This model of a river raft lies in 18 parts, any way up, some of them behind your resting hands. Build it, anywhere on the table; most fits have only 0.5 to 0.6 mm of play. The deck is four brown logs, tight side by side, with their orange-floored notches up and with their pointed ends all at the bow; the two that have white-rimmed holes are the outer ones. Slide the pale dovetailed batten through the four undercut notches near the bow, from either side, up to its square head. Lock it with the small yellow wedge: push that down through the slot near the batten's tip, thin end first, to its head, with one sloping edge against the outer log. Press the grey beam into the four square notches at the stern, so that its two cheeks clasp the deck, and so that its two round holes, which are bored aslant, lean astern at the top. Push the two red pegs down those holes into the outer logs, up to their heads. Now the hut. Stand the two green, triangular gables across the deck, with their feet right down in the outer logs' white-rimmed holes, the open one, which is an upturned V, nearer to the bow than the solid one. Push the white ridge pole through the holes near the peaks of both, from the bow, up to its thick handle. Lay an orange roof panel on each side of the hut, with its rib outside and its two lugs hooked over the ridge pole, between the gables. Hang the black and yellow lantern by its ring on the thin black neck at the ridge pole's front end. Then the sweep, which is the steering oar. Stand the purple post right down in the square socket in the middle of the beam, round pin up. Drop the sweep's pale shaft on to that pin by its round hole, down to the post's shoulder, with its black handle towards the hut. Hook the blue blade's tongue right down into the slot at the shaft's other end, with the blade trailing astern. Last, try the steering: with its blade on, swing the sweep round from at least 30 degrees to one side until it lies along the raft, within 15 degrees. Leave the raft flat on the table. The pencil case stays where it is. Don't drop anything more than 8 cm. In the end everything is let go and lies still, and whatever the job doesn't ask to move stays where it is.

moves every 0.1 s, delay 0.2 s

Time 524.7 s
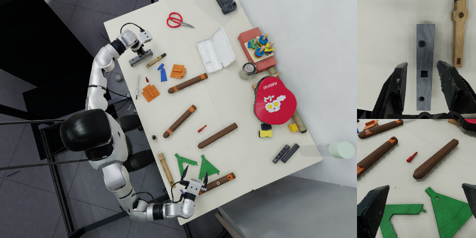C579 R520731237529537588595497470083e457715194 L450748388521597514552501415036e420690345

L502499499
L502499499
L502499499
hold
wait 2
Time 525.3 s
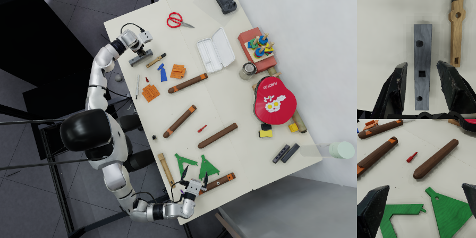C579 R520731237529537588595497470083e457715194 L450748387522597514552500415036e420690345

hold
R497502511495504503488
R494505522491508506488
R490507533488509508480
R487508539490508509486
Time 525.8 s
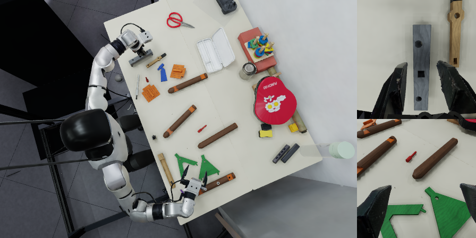C579 R520732239532542585594497466072e457714194 L450747387522597513552500415036e420690345

R487509538490507508492
R486510539491507508494
R485512539491507508495
R483514540491507508500
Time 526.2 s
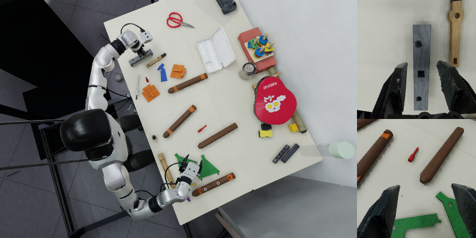C579 R517733252537554576590499457057e460715196 L450747387522597513552500415036e420690345

R486512525493504507500
R486513524493504507500
R488513528492505506500
R484513539492505507500
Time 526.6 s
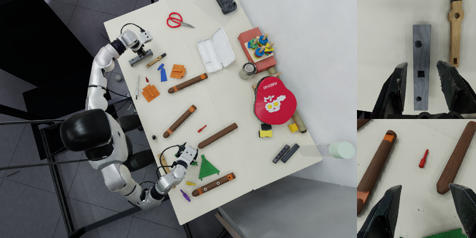C579 R514736263540562568586500449055e467720206 L450747387522597513552500415036e420690345

R487513523492503506500
R484514525492502508500
R485513532492503507500
R481513543493503509500
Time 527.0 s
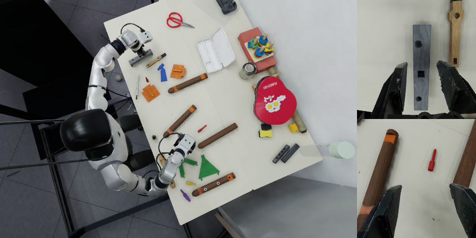C579 R513738272543568559582499442055e472722217 L450747387522597513552500415036e420690345

R484512529494501507500
R486512528493502506500e509493518
R489511529492504505500e512489517
R487512534493504506500
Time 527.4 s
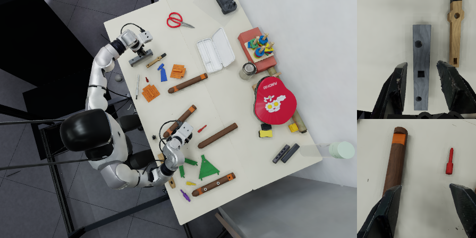C579 R509742283541575552579500439055e476721227 L451747387522597513552500415036e420690345

R487513528494504507500
R490509518496501504500
R493508514496501503500
R495507514496501503500
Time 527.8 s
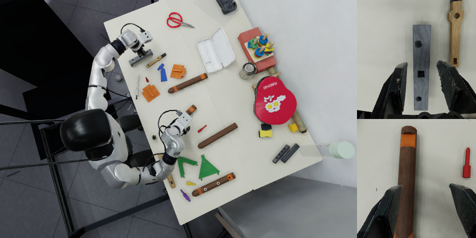C579 R506745292539581544575500434055e478718234 L451747387522597513552500415036e420690345

R496507514496502502500
R498506511497502502500
R498505510497501501500
R498504510497501501500
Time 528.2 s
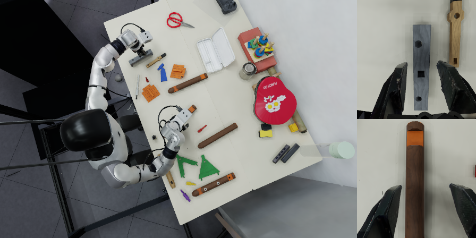C579 R505748295537584539573500432055e478718238 L451747387522597513552500415036e420690345

R497504511
R497504511498500500500
R498501508
R497499507
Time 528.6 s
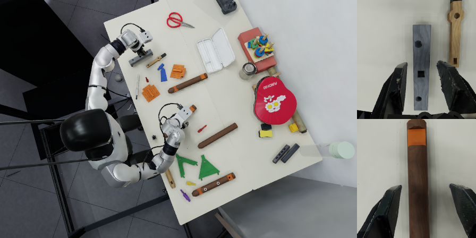C579 R505750297536586536571499430055e478717241 L451747387522597513552500415036e420690345

R498498505
R498498505
R498497505
R497497505
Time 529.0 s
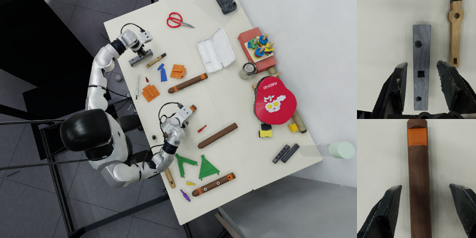C579 R505751297536586535571499430055e478717242 L451747387522597513552500415036e420690345

R498498504
R498499503
R499499502
hold
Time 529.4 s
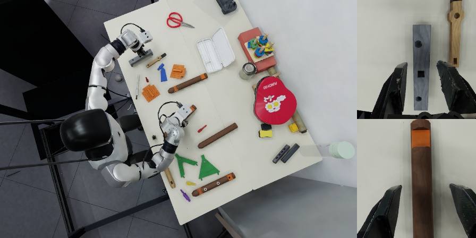C579 R505750298536586536572498431055e478717242 L451747387522597513552500415036e420690345

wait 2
R502510502500500500494
R505521504500500500494
R506526504
R506526502
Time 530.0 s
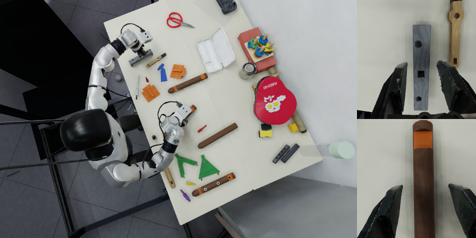C579 R505752300536586537573499431050e478717243 L451747387522597513552500415036e420690345

R504521502
R503517501
R502510500499501501468
R501505499500501501468
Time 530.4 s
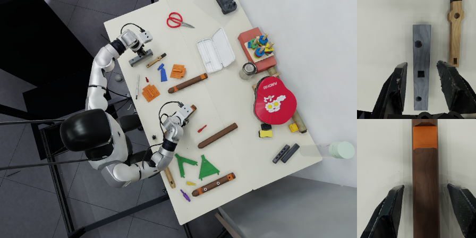C579 R507759301536586536572498431049e477717243 L451747387522597513552500415036e420690345

R500502499500500500480
R500501499500500500488
R500502499500500500488
R500502498500501500488
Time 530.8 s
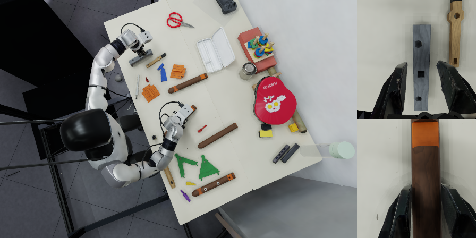C579 R507760301536586536572498431030e477717243 L451747387522597513552500415036e420690345

R501498498
R501493499
R500483499
R497473501
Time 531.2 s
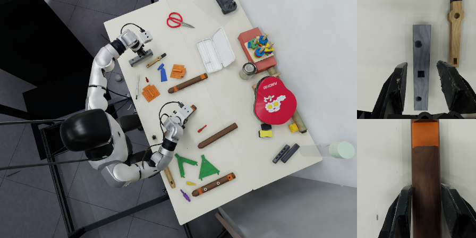C579 R507760300538586535571497430030e478717243 L451747387522597513552500415036e420690345

R497477503
R497487503
R497496503
R498497503
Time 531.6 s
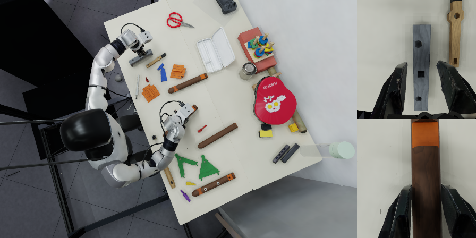C579 R508754300538586534571497430030e478716244 L451747387522597513552500415036e420690345

R498497503
R498497502
R499498501
hold
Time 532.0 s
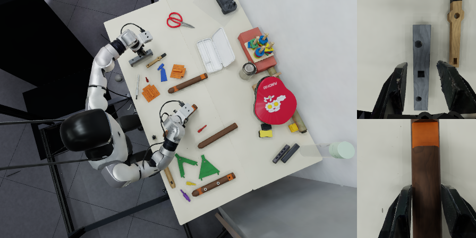C579 R507754300537586535572498430030e478716244 L451747387522597513552500415036e420690345

hold
hold
R501495502500496500490
R502489504500493500490
R504489507500489501490
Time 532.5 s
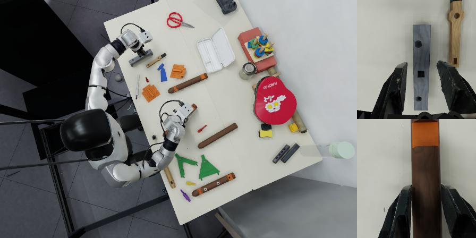C579 R507753301537586536572498431030e479714244 L451747387522597513552500415036e420690345

R504493508500486502490
R505502504499490501490
R504509499498494499490
R502512498498497500490
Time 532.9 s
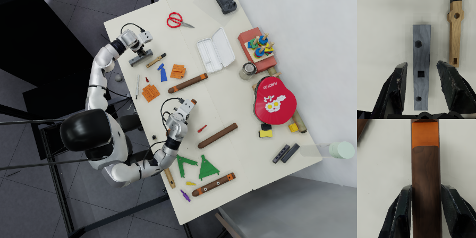C579 R508748305529585543582501443030e482710245 L451747387522597513552500415036e420690345

R504510498
R505509498
R505505498
R505503498
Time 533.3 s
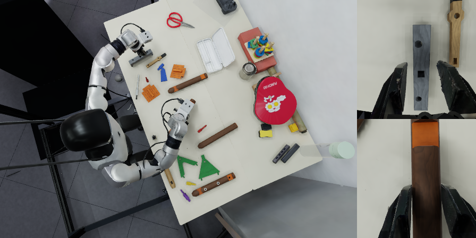C579 R507751305527586543584501446030e482709245 L451747387522597513552500415036e420690345

R504501498
R504502498
R504501498
R504501498
R503501498
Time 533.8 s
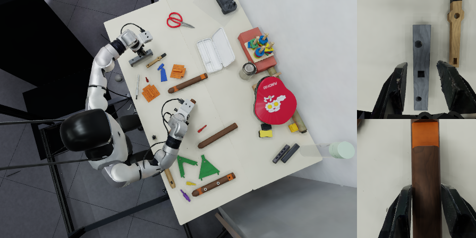C579 R508752305527586543584500446030e482709245 L451747387522597513552500415036e420690345

R502501499
hold
hold
hold
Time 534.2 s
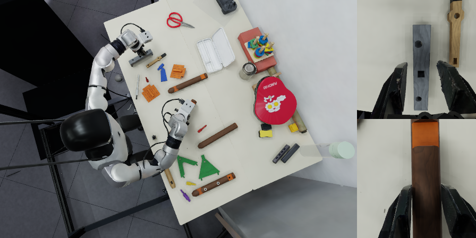C579 R509752305528586542584499445030e482709245 L451747387522597513552500415036e420690345

hold
R500507500
R500512499
R500511499
R500510500
R500509500
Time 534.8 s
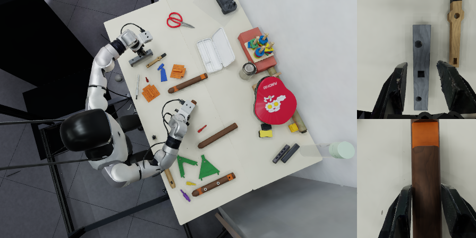C579 R508755304528586542584500445030e482710245 L451747387522597513552500415036e420690345

R500510500
R499508501
R499507501
R499507500
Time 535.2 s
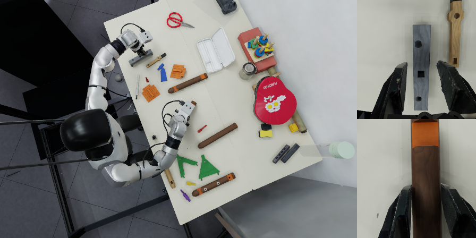C579 R509758304528586542584499445030e481711245 L451747387522597513552500415036e420690345

R500508500
R500508501
R499505501
R499503500
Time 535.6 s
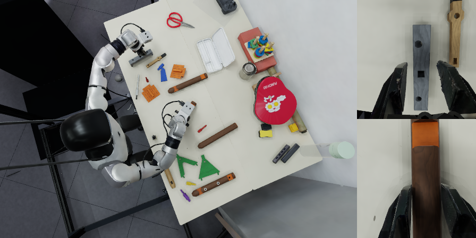C579 R509760304528586542584499445030e481711245 L451747387522597513552500415036e420690345

R498502500
R498502500
R498502500
R498502500
R498502500
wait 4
R500501500
R500500500
R500500500500500500515
R500500500500500500515
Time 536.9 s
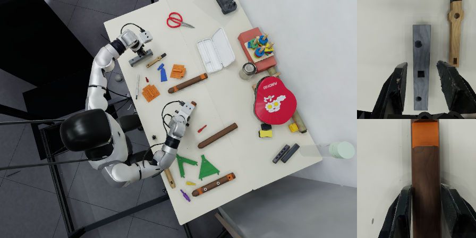C579 R509760305529586542583499445030e481712245 L451747387522597513552500415036e420690345

R500500500500500500511
R502498500
R502498500
R502498500
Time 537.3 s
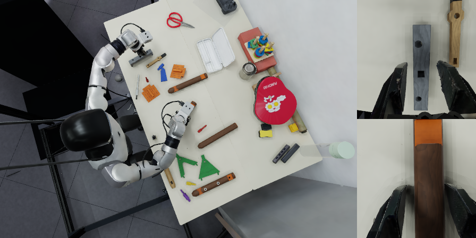C579 R508761305528586542584500445043e481712245 L451747387522597513552500415036e420690345

R502498500
R502493500
R501488500
R500481500
R498476501
R498474501
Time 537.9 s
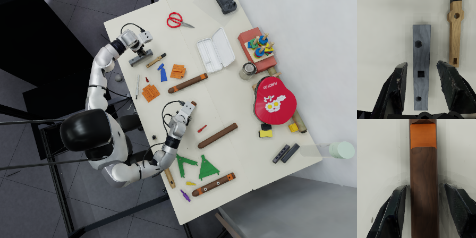C579 R509758304530586542583498445043e481711245 L451747387522597513552500415036e420690345

R497473501
R497482502
R497491502
R498497501
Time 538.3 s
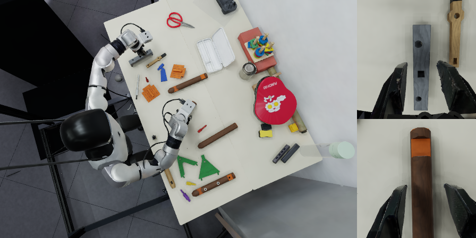C579 R509750304529586542583498445043e482708245 L451747387522597513552500415036e420690345

R498498501
R498498501
R498498501
R498498501
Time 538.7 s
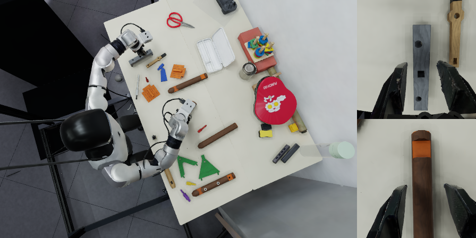C579 R509750304529586542583499445043e483708246 L451747387522597513552500415036e420690345

hold
hold
hold
hold
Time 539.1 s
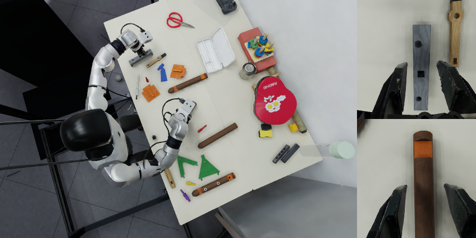C579 R509749305528586542584499445043e483708245 L451747387522597513552500415036e420690345

R502497489504498497500 L510499493502502495513
R504494478509496495500 L519498486504504491513
R505491468512494494500 L533496477504506488512
R503487468512493494500 L544493473503506486506
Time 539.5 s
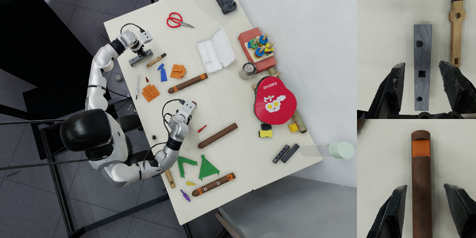C579 R510749300531584545584499445043e483709239 L450748386523596516552502414047e418690345

R505486468512494493500 L544493472503505487500
R505486467511495494500 L540493473503504488500
R506486467510495494500 L540492473503504489500
R507486466510495494500 L540491473503503489500
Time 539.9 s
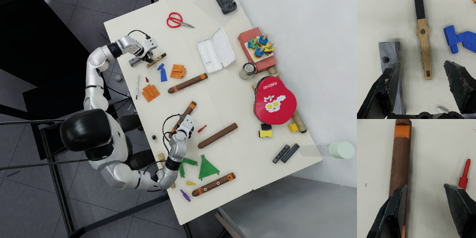C579 R511746287531576557587501452043e481711221 L463748377536592518546499411053e413691345

R506489477508497495500 L530494479501502492500
R507488476508498495500 L529495478501502492500
R507488472508497496500 L531495477502503492500
R512488460508498494500 L537494472502504491500e510520499
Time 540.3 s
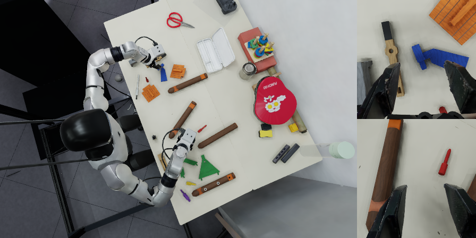C579 R512742277530569566590502457043e476708206 L473746370544588520543499410053e414693345

R509488475507498495500 L527495480501502493500e508519499
R510486475507497494500 L527493481502502492500
R509486470508497494500 L529490483504502491500
R513488458508498493500 L536493474504503490500
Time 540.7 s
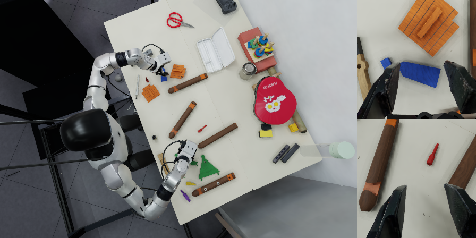C579 R514740267530563572592503460043e469704196 L482746362550584520540497408053e417698344

R512487472506498494500 L526494482503502492500
R513486472507498493500 L527494482503502492500
R511488468507497494500 L528496482504502491500e514520492
R511490462507498493500 L530498477503503491500e516523491
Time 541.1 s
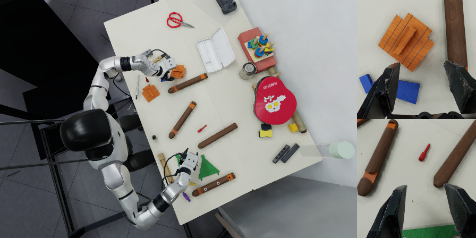C579 R516736257529555578593503464043e463701191 L492746355557579521537497407053e421703343

R511488467505498493500 L526495484504502491500
R508492478502499495500 L516492494504501494500
R506495481502499496500 L515495495503499496500
R505498481503499496500 L514498495502497497500
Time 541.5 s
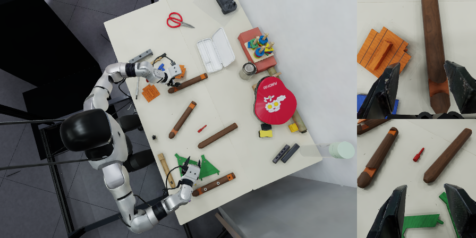C579 R518733247529547584594501467043e460700189 L500747348563575521534497406053e425709340

R505498479503499496500 L514502493501497498500
R504499481502500497500 L510502496501497498500
R503500483502500498500 L510500497501498498500
R503500485502500498500 L509499497501498498500
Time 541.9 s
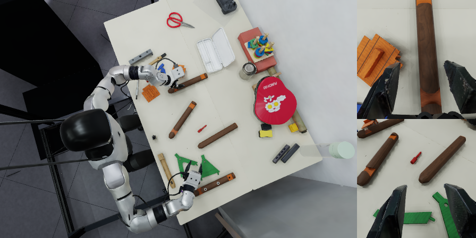C579 R519731243528541587595500469043e459701189 L503748346563574524537498407053e428710339

R503501485501500498500 L510499496501498498500
R503500485501500498500 L509499496501498498500
R502500486 L509498496501498498500
R502501489 L506497498
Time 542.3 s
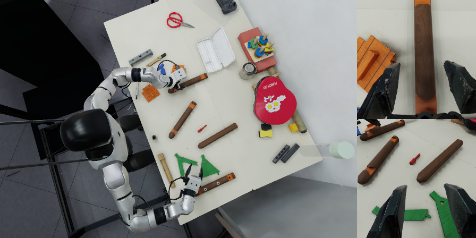C579 R519731240528537589596500471043e459702189 L505749345563573526539499408053e430712338

R501501492 L505496498
R501503493 L504496499
R501502494 L504496498
R501503494 L504495498
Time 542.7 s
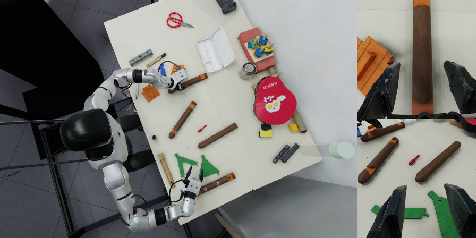C579 R520730239528536589596499471043e459703189 L506750345563573527541499409053e431712337

R501503494 L504495497
R500503495 L503496498
R500502496 L503496499
L502497499
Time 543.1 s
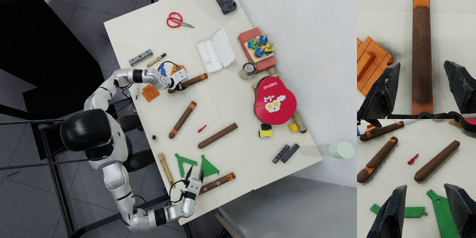C579 R520731238528536589595499470043e459702189 L506749345563573527540499408053e432712337

L501498499
hold
hold
hold
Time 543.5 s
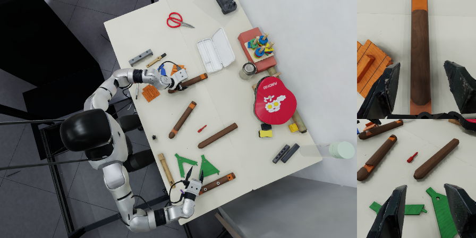C579 R520731237529537588595499470043e458702189 L507749345564572527540499408053e432712336

hold
L504511503500499500495
L509521506500499500495
L510526509
L508524509
L506517507
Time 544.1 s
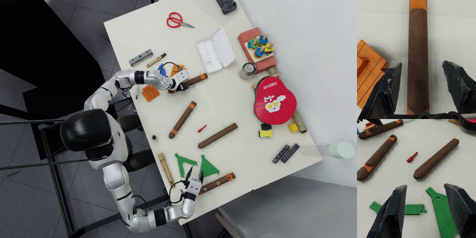C579 R520731237529537588595499470043e458702189 L510753345564572527541498409049e434713335

L504513505
L502507504502500501468
L501504502502500501468
L500502501501500500481
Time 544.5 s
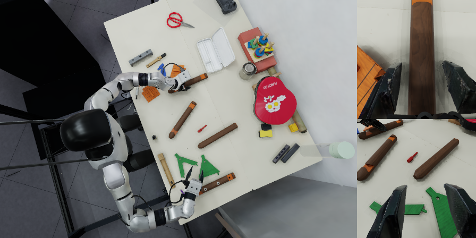C579 R520731237529537588595499470043e458702189 L511758347564572528542498409036e436714333

L500501501501501500488
L500501500501501500488
L499502501501501501488
L499497501
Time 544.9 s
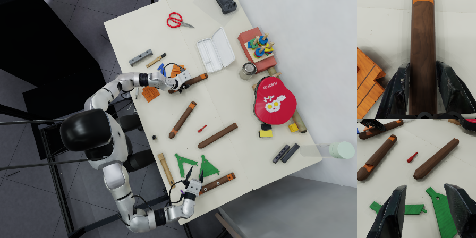C579 R520731237529537588595499470043e458702189 L512758347564571528541498409030e436714333

L499493501
L499482500
L501473499
L503476498
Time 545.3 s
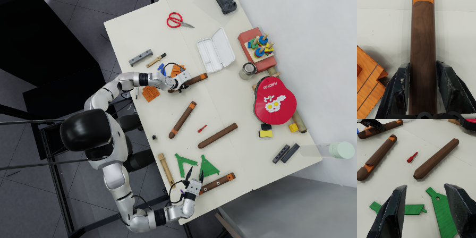C579 R520731237529537588595499470043e458702189 L511757348563572529541501409030e436713334

L502486497
L501495498
L502495499
L501496500
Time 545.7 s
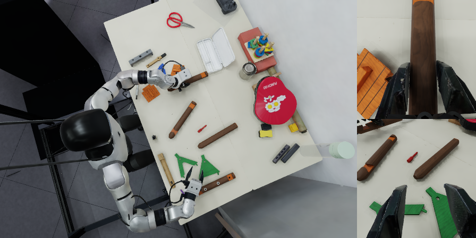C579 R520731237529537588595499470043e458702189 L511752347563572529540501409030e436712335

L501496500
L501497500
L501498499
L501498500
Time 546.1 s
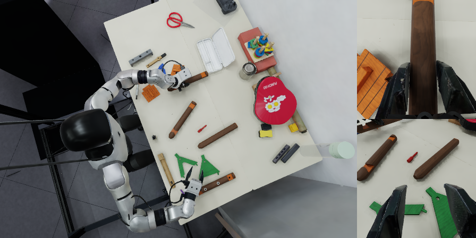C579 R520731237529537588595499470043e458702189 L511752347563572528541500409030e436711335

hold
hold
hold
hold
